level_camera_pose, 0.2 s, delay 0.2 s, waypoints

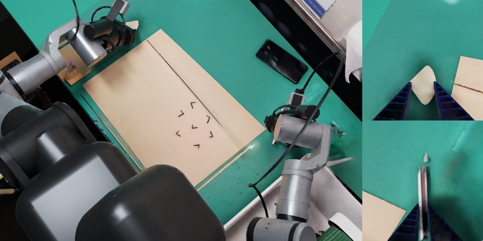R 317 1121 178, 9 96 28, 95 0 -31, 17. L -174 1121 518, 34 77 55, 85 -1 -52, 41. Camera 1149, 0 98 17, 100 0 0
R579780295509596528595500469017 L456780380534577555585499448041

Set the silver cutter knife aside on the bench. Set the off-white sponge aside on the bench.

R583783295510596528594500467042 L456784383534577555586500448068
